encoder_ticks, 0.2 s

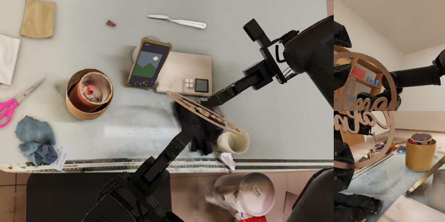R joints -34 -39 47 -75 -22 74 86, 286 -179 129, -44 74 -51, 25 -44 -86, 11. L joints 20 21 -51 -92 -81 3 62, 215 -72 271, 67 -54 50, 21 -51 -83, 32. Camera 150 200 866, 15 -34 -93, -5 -94 33
1665,1600,2577,1190,1797,2892,3028,11,2277,2288,1464,1003,1125,2087,2754,32

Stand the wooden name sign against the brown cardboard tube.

1665,1600,2577,1190,1797,2892,3028,0,2273,2286,1466,994,1128,2086,2742,31
